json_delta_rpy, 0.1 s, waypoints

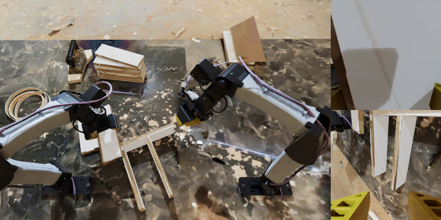R 166 -67 247, -32 61 -73, 34 -64 -68, 40. L 195 245 117, 7 -19 -98, 33 -92 21, 79. Camera -155 -11 859, 52 1 -85, 1 -100 -1

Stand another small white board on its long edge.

{"right": {"position": {"x": 9.3, "y": 26.2, "z": -7.3}, "rotation": {"roll": -1.1, "pitch": 0.5, "yaw": -0.1}, "grip": 0.42}, "left": {"position": {"x": -14.5, "y": -40.9, "z": 26.3}, "rotation": {"roll": -7.7, "pitch": -3.8, "yaw": 3.2}, "grip": 0.70}}
